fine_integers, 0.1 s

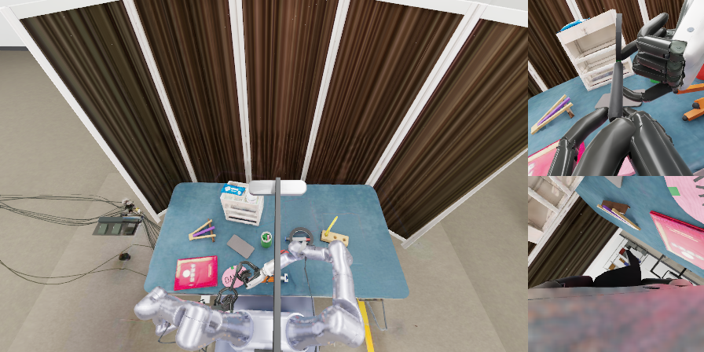R 255 147 146, 63 74 -23, -69 41 -60, 48, tips -16 92 121, -32 127 144, -31 74 86, -43 74 67, -58 71 57. L 166 177 146, 98 -18 -6, -19 -91 -36, 11, tips 17 99 110, 43 106 138, 34 77 77, 47 83 63, 62 81 51. Camera -63 18 1289, 62 2 -79, 3 -100 0
25532,14684,14607,-12418,13056,1461,4809,-1594,9247,12084,-3217,12733,14386,-3114,7406,8602,-4263,7440,6712,-5848,7130,5717,16615,17743,14573,-21163,6017,-20616,1136,1681,9859,10999,4294,10628,13757,3370,7688,7699,4667,8336,6266,6153,8088,5134

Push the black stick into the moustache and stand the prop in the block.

24830,14823,14757,-12488,13027,1690,0,-1610,9198,12156,-3216,12675,14377,-3114,7406,8602,-4263,7440,6712,-5848,7130,5717,16690,17678,14560,-21084,6143,-20666,3593,1980,9551,11726,4427,11608,14164,3370,7688,7699,4665,8338,6264,6153,8088,5134
